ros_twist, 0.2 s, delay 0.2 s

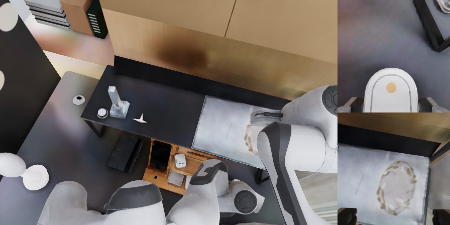R 330 -313 433, 23 -1 -97, -2 -100 0, 78. L 198 -269 60, 30 -14 -94, -42 -91 0, 49. Camera 8 6 1133, 43 2 -90, 8 -100 1

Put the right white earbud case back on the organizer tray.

right_twist: {linear: {x: 0.000, y: 0.000, z: 0.000}, angular: {x: 0.00, y: 0.00, z: 0.00}}
right_gripper: {position: 0.078}
left_twist: {linear: {x: 0.030, y: 0.142, z: 0.058}, angular: {x: -0.01, y: -0.01, z: 0.30}}
left_gripper: {position: 0.044}
